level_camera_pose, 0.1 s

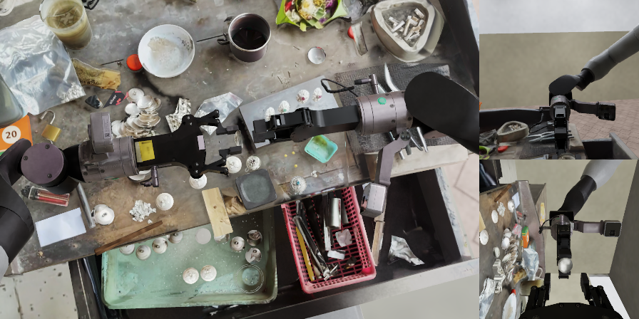R 35 822 247, -99 0 -15, 0 -100 0, 41. L -13 821 233, 99 0 16, 16 0 -99, 23. Camera 1116, 0 97 24, 100 0 0
R509705312401500485500400500041 L497705308599500516516500401023

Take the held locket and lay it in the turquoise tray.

R507705310401500484500400500040 L497705308599500516516501401000
